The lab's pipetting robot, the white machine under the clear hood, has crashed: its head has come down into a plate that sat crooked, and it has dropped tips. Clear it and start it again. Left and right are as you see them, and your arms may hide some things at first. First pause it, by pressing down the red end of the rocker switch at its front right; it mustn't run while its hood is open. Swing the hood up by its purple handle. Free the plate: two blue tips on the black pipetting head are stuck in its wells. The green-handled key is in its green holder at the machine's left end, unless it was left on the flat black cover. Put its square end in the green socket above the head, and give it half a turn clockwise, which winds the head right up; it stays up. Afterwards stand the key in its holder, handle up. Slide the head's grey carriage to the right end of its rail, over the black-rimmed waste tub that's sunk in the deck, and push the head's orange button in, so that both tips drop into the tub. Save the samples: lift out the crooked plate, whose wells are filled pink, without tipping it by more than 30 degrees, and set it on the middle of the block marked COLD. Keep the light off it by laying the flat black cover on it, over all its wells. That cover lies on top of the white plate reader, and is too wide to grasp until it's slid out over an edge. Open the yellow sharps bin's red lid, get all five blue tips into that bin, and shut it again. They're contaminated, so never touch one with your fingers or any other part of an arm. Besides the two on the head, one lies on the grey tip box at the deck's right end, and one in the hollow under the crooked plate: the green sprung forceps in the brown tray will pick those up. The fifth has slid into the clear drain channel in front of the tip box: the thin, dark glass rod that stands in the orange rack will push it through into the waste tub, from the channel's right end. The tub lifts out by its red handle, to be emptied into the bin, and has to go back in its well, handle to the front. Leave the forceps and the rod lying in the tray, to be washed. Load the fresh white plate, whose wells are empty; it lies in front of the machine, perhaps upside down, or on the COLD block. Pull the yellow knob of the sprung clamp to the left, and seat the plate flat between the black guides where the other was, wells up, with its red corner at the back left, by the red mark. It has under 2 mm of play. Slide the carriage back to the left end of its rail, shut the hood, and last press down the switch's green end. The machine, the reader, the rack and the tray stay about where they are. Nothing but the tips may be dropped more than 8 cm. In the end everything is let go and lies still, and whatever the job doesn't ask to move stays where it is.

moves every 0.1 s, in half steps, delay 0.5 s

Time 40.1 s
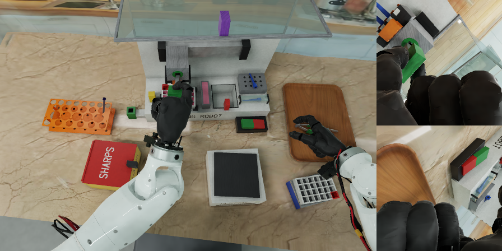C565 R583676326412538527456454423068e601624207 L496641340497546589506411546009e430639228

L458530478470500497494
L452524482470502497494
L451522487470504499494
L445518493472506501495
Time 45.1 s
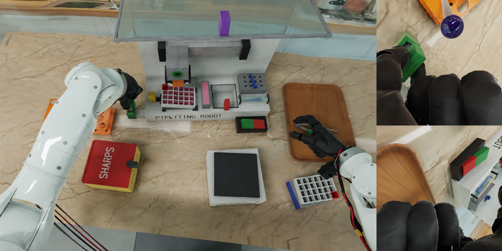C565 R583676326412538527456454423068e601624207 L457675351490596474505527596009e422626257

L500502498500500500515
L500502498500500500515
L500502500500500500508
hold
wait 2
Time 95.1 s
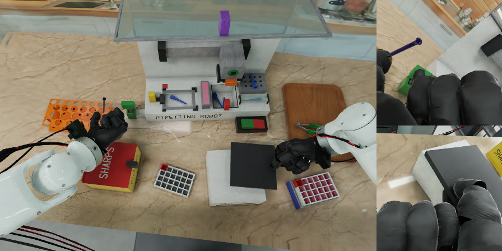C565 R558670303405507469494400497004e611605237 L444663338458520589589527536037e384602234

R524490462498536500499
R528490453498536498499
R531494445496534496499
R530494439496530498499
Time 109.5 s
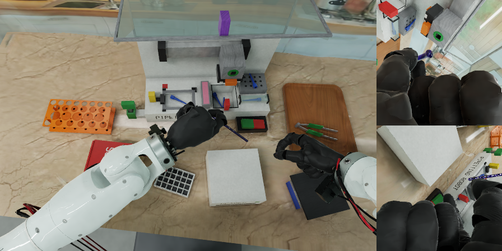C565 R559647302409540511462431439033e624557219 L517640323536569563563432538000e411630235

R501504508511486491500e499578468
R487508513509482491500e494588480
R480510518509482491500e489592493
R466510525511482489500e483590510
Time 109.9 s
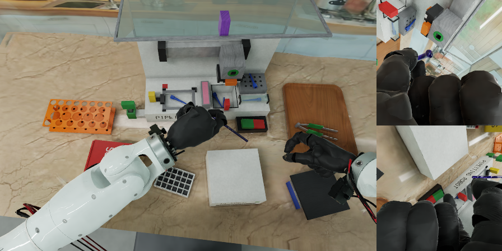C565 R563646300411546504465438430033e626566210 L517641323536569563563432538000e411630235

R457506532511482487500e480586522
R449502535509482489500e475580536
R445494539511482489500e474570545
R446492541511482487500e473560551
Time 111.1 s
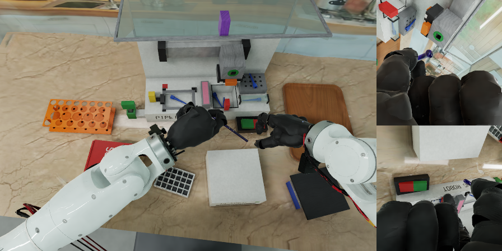C565 R547649314432572486478462410034e617605218 L517641323536569563563432538000e411630235

hold
hold
R488510497500498500500
R480520496
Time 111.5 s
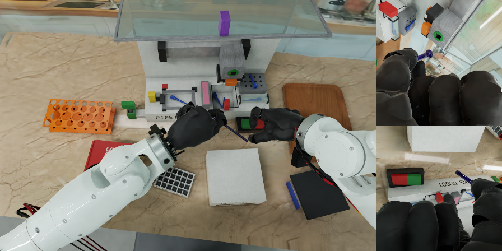C565 R544648316433573486479464409034e614607222 L517641323536569563563432538000e411630235

R477522494498498500500
R484518496
R490512497
R492510499
R492512499
R490512497
R489514495
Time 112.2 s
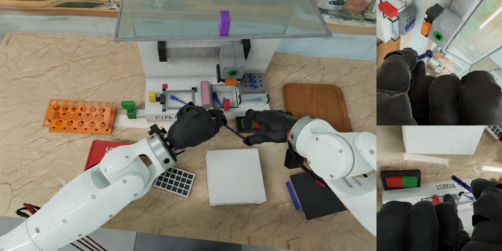C565 R540651316434573485481464409034e613609223 L517641323536569563563432538000e411630235

R489514495
R494510497498500500464
R498504498500500500464
hold
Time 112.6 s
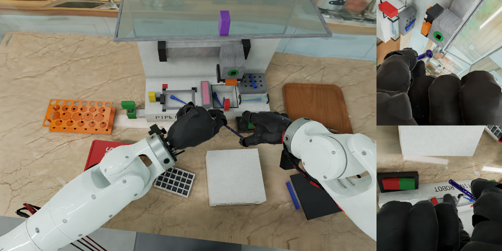C565 R538653316434573485481464409034e612610223 L517641323536569563563432538000e411630235

hold
hold
hold
hold
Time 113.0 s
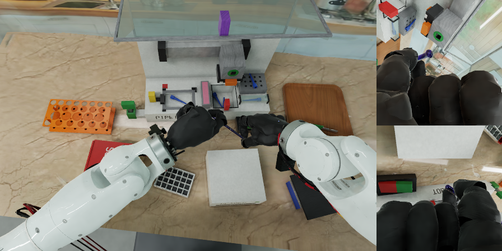C565 R537654315434573485481464409003e612611223 L517641323536569563563432538000e411630235

hold
hold
hold
L500498500500500500520
L500498500500500500520
L500498500500500500513
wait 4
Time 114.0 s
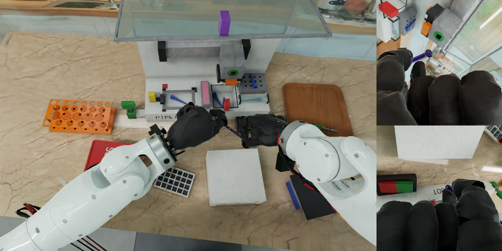C565 R537655315434573485481464409002e612611223 L517641323535569563563432538011e411630235

L500500500500500500521
L500500500500500500521
L500500500500500500510
hold
hold
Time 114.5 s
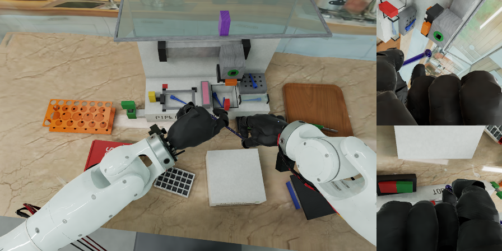C565 R537655315434573485481464409002e612611223 L517640323535569563563432538018e411630235

hold
hold
L488480481
L478460462
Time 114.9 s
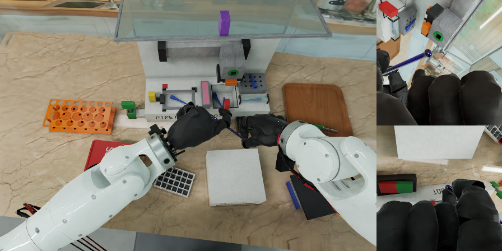C565 R537655315434573485481464409002e612611223 L517640323536569563563432538038e410630235

L483470469
L474492478496496498500
L460502482490492497500
R515510515506498495500 L452514482485490495500
R531518527511498489500 L449522489485488495500
R539520534513500489500 L449528491484486496500
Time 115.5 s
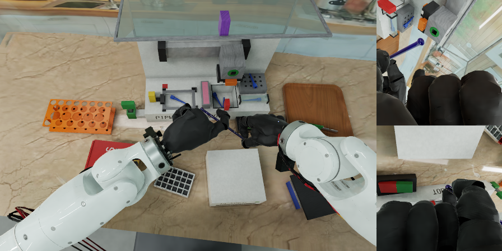C565 R537655315434573485481464409002e612611223 L515635319536568564563432538038e407628233

R539518532513498491500 L449528491484486496500
R543518530511500489500 L449526491484488496500
R543518530509500489500 L449526491484488496500
R543516530509498491500 L449526491484486496500
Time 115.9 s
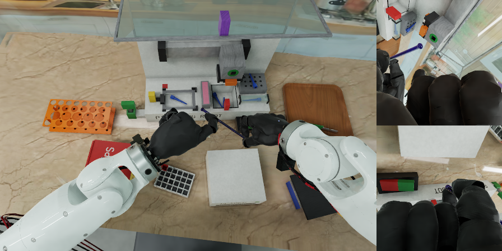C565 R540657318437577488480469407002e612611223 L506636315534573560557434548038e401625227

R545514530509498491500 L449528491484486496500
R547512530509498491500 L449528491484486496500
R547512530509498491500 L449528491484486498500
R549512528507498491500 L449526491484488498500
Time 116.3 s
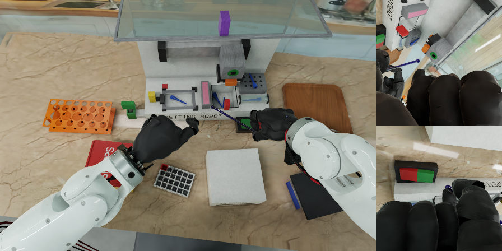C565 R547660323442581493479477405002e612610223 L497640314532577555550437560038e397621221

R547512528507498491500 L449526491484488496500
R549510528507498493500 L449526491484486496500
R549508526507498493500 L451526491484486496500
R551508527507498491500 L449526491484488496500
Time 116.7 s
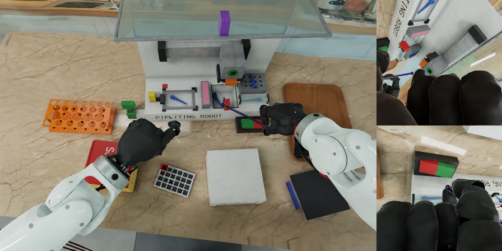C565 R557663330448586498480486403002e613609224 L485646313530583547540444573038e392616215

R549508528507498493500 L449526491484488496500
R549508528505498493500 L449526491484488498500
R547510526505496493500 L449526491486488497500
R545506526507496493500 L467516495492492499500
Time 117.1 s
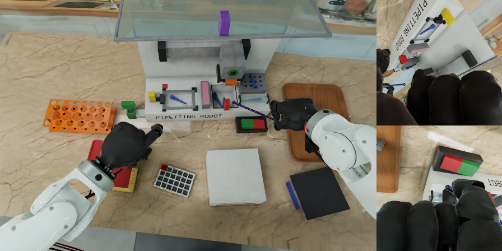C565 R566665334452588501481491402002e613609225 L476650311529587541531451581038e389612212

R547508526505496493500 L488510497
R547508526505496493500
R547506528507496493500
R545508526507496493500
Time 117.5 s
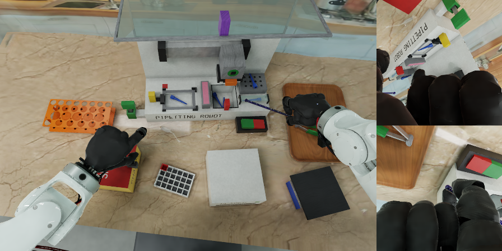C565 R576667339457590504483496402002e613608227 L467654310530590533522460589038e386607209

R545508526505496491500
R545510528505494491500
R543508530507494493500
R543510530509494491500
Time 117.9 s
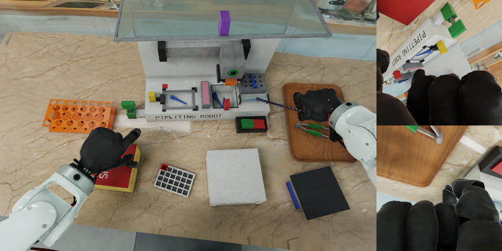C565 R586669344462592507486502401002e612607229 L464656310529590531520462590038e385605208

R541512530509492489500
R522506518506496495500
R516508519505496493500
R514512523509492491500
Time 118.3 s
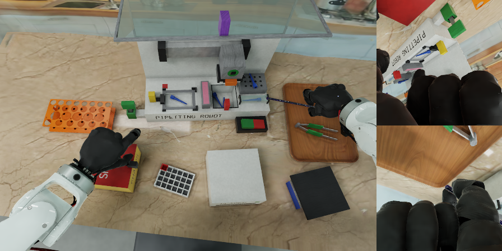C565 R596671349468594509491507401002e611607234 L464656310529590531520462590038e385605208

R514512521509494491500
R507508513506496495500
R499508512506496495500
R495510515507496493500
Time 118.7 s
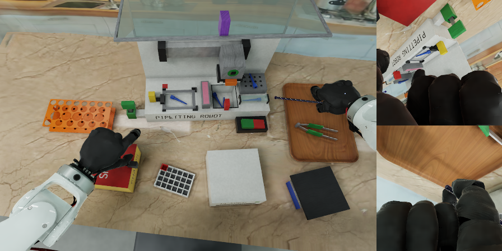C565 R603673354474596513496513401002e608607238 L464656310529590531520462590038e385605208

R493512515507496493500
R493512513507494493500
R495510511507494493500
R495510511505496493500
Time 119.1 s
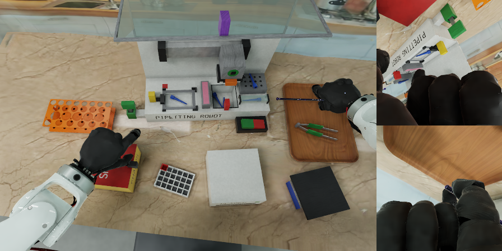C565 R606675357480596518501519402002e605608243 L464656310529590531520462590038e385605208

R495508509504498496500
R493502507
R494500505
R496498502
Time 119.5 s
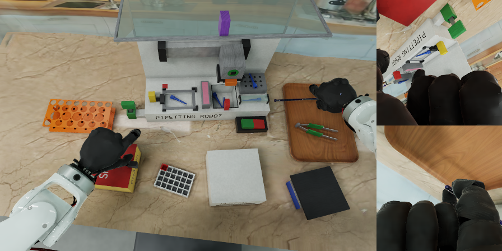C565 R606678359484596523506524403002e603608245 L464656310529590531520462590038e385605208

R496500502
R496500502
hold
hold
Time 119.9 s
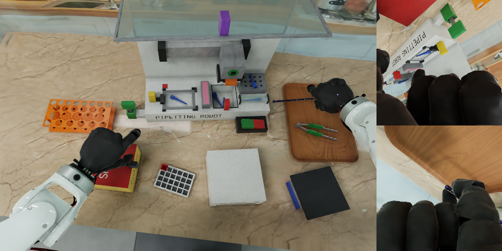C565 R606679360486596524507525403002e602609246 L464656310529590531520462590038e385605208

hold
hold
hold
hold
R490496499500506500500
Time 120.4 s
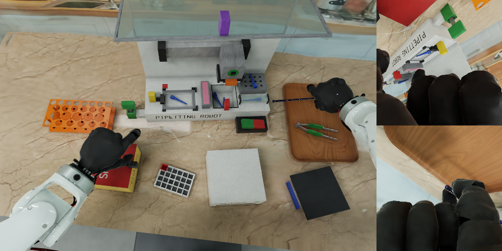C565 R606679361486596524507525403002e602609246 L464656310529590531520462590038e385605208

R478494498500512500500
R471496495500508502500
R473500494
R472500497
R466500497
R459500496
R455500494
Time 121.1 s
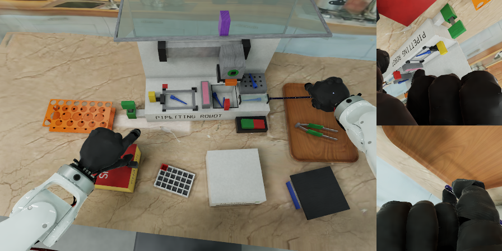C565 R602678361487596525502525403002e603610244 L464656310529590531520462590039e385605208

R453500494
R453500496
R470500497
R470502497
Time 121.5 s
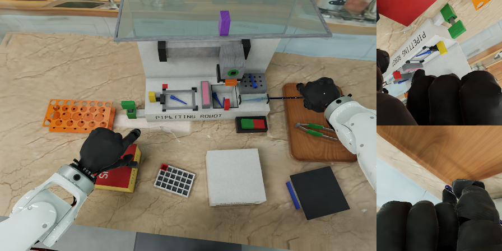C565 R594678361487596525502525403002e603611242 L464656310529590531520462590039e385605208

R472502497
R465502495
R480502496
R484504498
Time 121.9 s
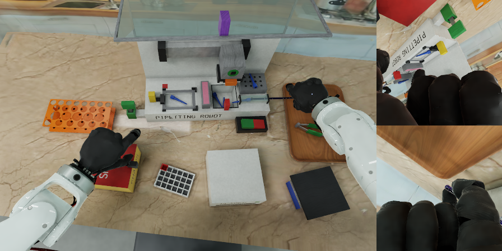C565 R587677360487596525502526403002e603612241 L464656310529590531520462590039e385605208

R484504498
R480504496
R482502496
R480504496
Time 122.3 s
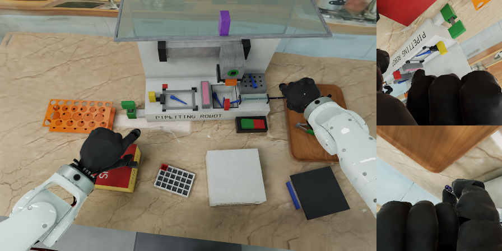C565 R582677360487596525501526403002e602613240 L464656310529590531520462590039e385605208

R476504496
R474504496
R475504494
R475502494
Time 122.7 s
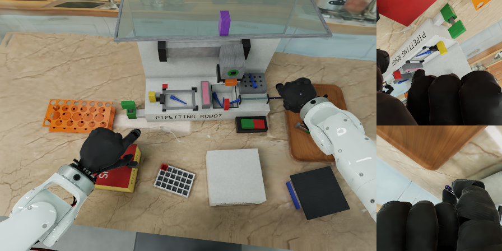C565 R580677360488596525501526403002e602614240 L464656310529590531520462590039e385605208

R475502494498494502500
R475502494498494502500
R476502496500494502500
R476502496500494502500
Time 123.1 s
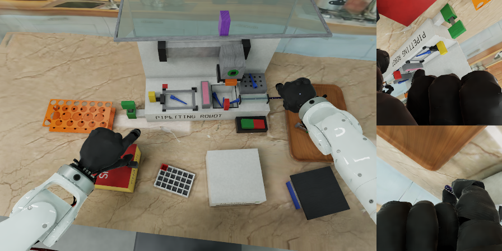C565 R580677360489596526500526403001e602614240 L464656310529590531520462590039e385605208

R475502494498494504500
R475502494498494504500
R476502496498496504500
R476502496
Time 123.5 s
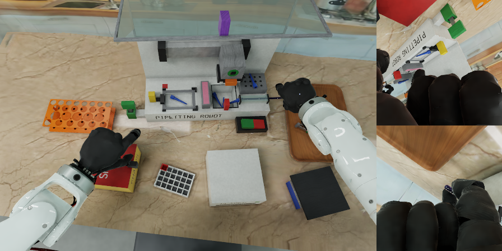C565 R580677360489596526500526403001e602614240 L464656310529590531520462590039e385605208

R476502496
R484504498
R490504497
R494504497
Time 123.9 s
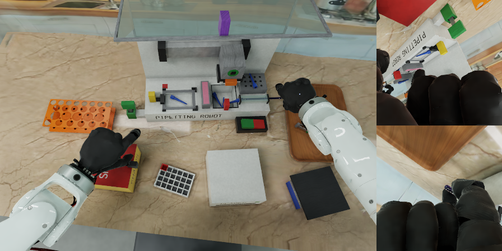C565 R580677360489596525500525403001e602614240 L464656310529590531520462590039e385605208

R500504498
R506504497
R510504499
R510504499
R506502499
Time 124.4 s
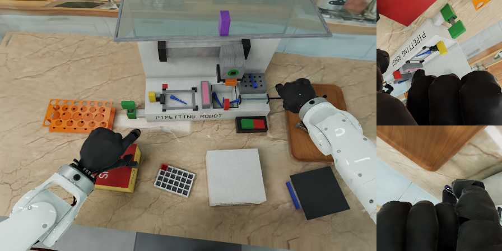C565 R580678360488596525501525403001e602614240 L464656310529590531520462590039e385605208

hold
hold
hold
R524500500
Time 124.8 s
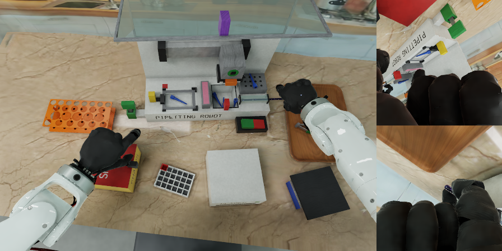C565 R581678360487596525502525403001e602614240 L464656310529590531520462590039e385605208

R546500502
R565500504
R563498504
R563496504
R563496504
R563498504
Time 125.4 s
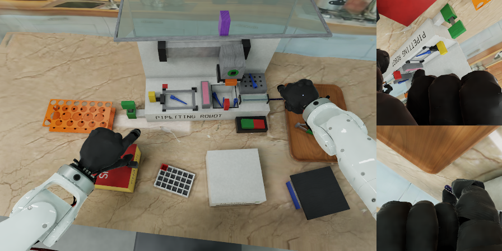C565 R584679360486596524502525403001e602613241 L464656310529590531520462590039e385605208

R563498504
R556504497498512496500
R549508489495524494500
R544510478493532495500
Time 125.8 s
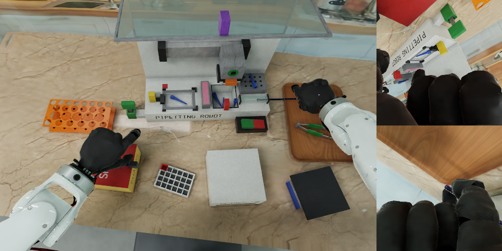C565 R594679360486596524502525403001e603611242 L464656310529590531520462590039e385605208

R546514474491534495500
R542514472491534495500
R542512474491536495500
R540512474491536495500
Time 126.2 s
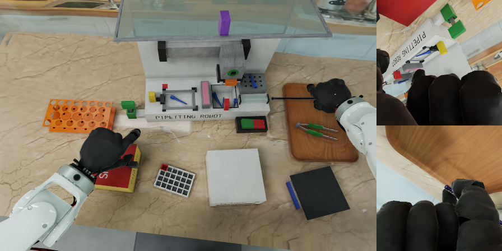C565 R608679360491597524494524403001e604610242 L464656310529590531520462590039e385605208

R540512476493536495500
R534518479493530495500
R526526481494526497500
R515528489496516498500
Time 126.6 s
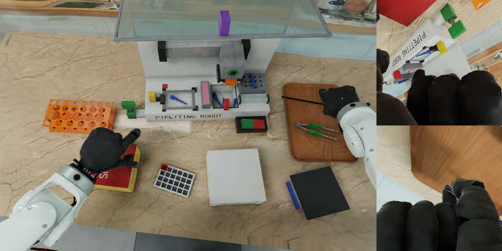C565 R616682355500598520472519406001e605611239 L464656310529590531520462590039e385605208

R504528498
R500516502500500500514
R498506500500500500513
R498500500500500500507
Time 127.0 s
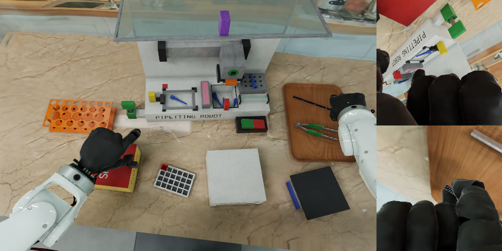C565 R626685350509599513449516415001e604613238 L464656310529590531520462590039e385605208

hold
hold
hold
R498500500500500500514
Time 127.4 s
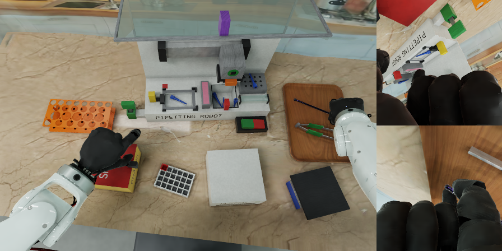C565 R626689350509599512447515416006e602614240 L464656310529590531520462590039e385605208

R498500500500500500514
R500500500500500500506
hold
hold
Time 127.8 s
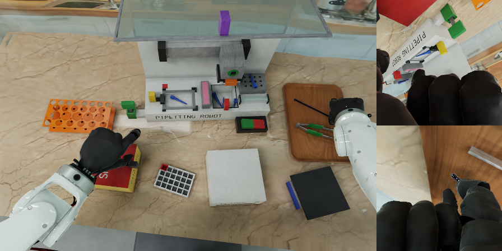C565 R626689350509599512447515416010e602614240 L464656310529590531520462590039e385605208

hold
R500482500
R500462500
R504448502
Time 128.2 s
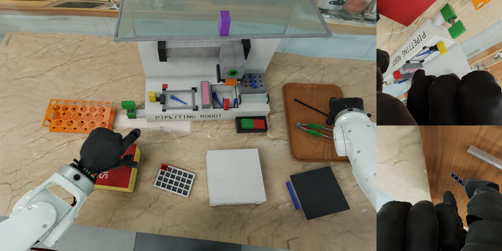C565 R626689350509599512448515416022e603614239 L464656310529590531520462590039e385605208

R506446499
R504466500
R504486502
R504498500
R504498500
R504498500
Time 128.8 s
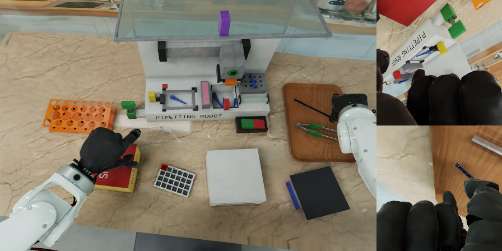C565 R625681350509599511448514416022e605612238 L464656310529590531520462590039e385605208

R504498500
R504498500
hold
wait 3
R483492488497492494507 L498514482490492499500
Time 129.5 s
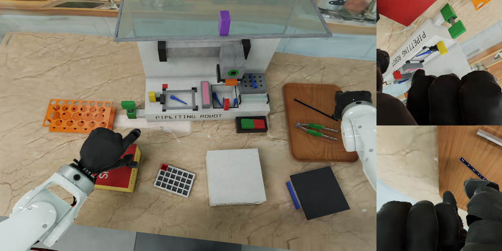C565 R626679350509599512448515416022e607611236 L464656310529590531520462590039e385605208

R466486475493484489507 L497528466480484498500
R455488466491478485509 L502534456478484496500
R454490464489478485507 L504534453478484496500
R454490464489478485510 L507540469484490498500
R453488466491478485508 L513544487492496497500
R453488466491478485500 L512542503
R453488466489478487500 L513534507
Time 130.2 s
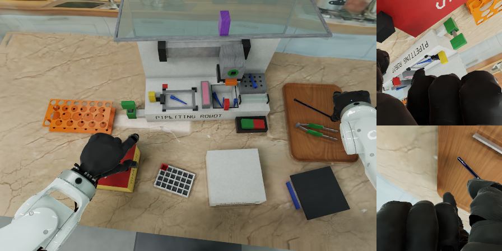C565 R621676346515598510456515411031e610608233 L463661305527593524511472595039e386606206

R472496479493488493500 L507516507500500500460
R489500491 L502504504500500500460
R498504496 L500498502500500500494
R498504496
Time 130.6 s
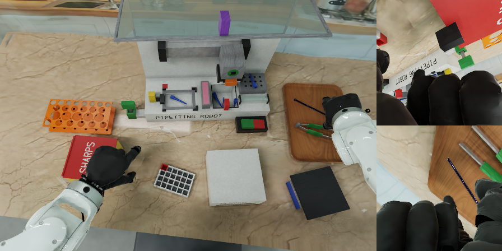C565 R612673340525597506471513405040e614605229 L464670300527595518506480598039e389609203

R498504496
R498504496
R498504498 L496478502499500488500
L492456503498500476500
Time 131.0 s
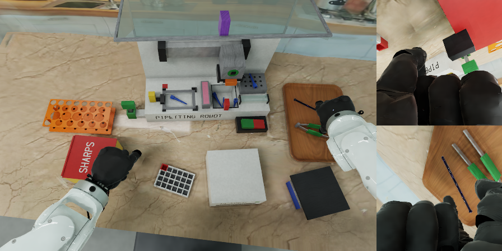C565 R609671337527596504476511403040e615603228 L465672301527595517506480598000e390612204

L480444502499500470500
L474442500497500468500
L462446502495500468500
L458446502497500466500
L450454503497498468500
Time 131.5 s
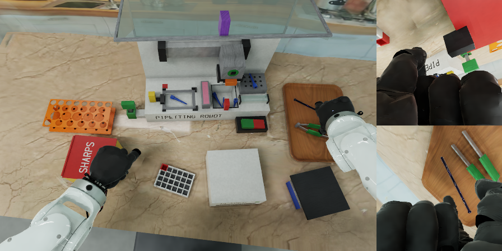C565 R609672337528596504477511403040e615603228 L465669301534593516504481598000e389610203

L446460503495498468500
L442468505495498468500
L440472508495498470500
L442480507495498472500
